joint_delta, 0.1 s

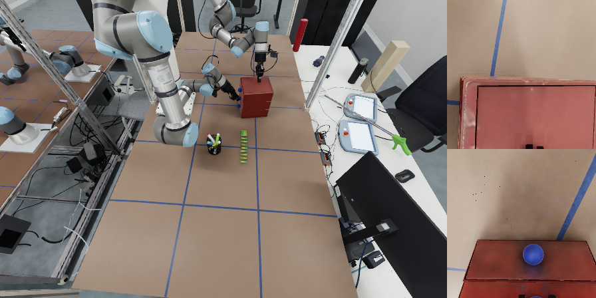R joints 17 -57 99 -74 64 -113, 459 -55 113, 63 10 -77, -15 99 0, 28. L joints -46 -145 -75 -115 -128 -81, 596 -12 232, 6 -42 -90, 14 -89 43, 8. Camera 431 -1133 1009, -4 58 -82, 100 6 0

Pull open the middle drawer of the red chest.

R496496507496496503472 L500500500500500500499
